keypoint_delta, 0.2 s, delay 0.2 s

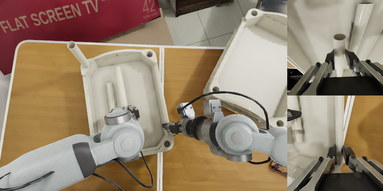R 83 782 47, -44 89 9, 89 43 16, 17. L -62 769 109, -6 92 39, -98 2 -20, 24. Camera 841, 0 98 20, 100 0 0

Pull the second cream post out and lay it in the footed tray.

R500500500515508502484493497 L499526497520499506473500495
